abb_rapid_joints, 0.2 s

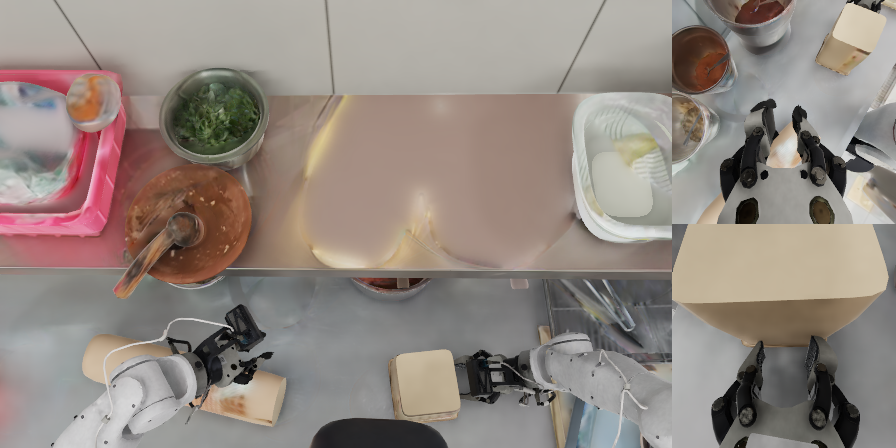R joints -150 44 101 -95 -47 -27 -44, 318 -193 28, -9 83 -55, 99 10 0, 59. L joints 113 -11 -122 -136 5 -17 -48, 342 194 229, 42 -61 -67, -83 -56 -1, 21. Camera 144 0 1324, 38 5 -92, 3 -100 -5
T_ROB_R: MoveAbsJ [-149.6,43.7,100.7,-94.8,-46.7,-27.4,-44.2], vmax, fine, tool0;
T_ROB_R: g_MoveTo 58.9;
T_ROB_L: MoveAbsJ [113.1,-11.0,-121.8,-135.7,5.3,-17.2,-47.5], vmax, fine, tool0;
T_ROB_L: g_MoveTo 21.2;

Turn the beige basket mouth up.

T_ROB_R: MoveAbsJ [-149.6,44.3,101.3,-97.0,-44.4,-26.2,-41.5], vmax, fine, tool0;
T_ROB_R: g_MoveTo 58.5;
T_ROB_L: MoveAbsJ [114.2,-3.1,-115.6,-134.8,7.7,-17.3,-37.0], vmax, fine, tool0;
T_ROB_L: g_MoveTo 20.4;
